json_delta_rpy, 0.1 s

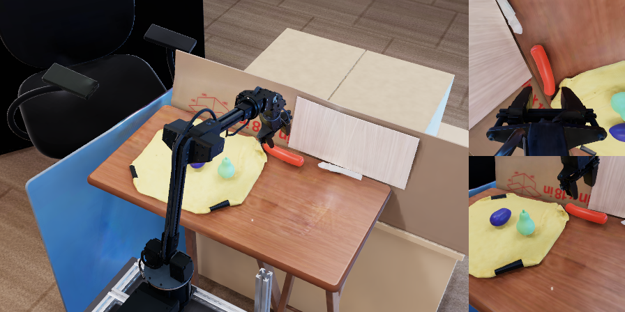R 411 -29 94, 36 -1 -93, -86 37 -34, 39. Camera -566 -474 987, 65 37 -67, 50 -87 0

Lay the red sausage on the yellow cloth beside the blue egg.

{"arm": {"position": {"x": 4.5, "y": -3.3, "z": -3.8}, "rotation": {"roll": -0.8, "pitch": 1.8, "yaw": 2.8}}}
